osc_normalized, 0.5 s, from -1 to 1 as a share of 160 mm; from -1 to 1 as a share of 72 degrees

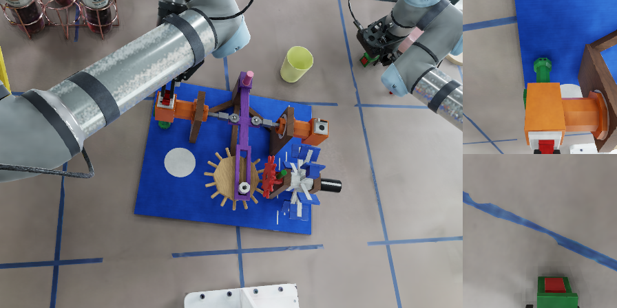R 756 -474 23, 11 -23 -97, 92 40 1, 40. L 533 163 170, -69 11 -71, -17 -99 1, 14. Camera 152 199 850, 32 -22 -92, -8 -98 20

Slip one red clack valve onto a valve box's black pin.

[-0.001, -0.002, -0.006, -0.001, 0.002, -0.001, 0.99, 0.028, -0.007, 0.029, 0.001, 0.004, 0.000, 0.23]
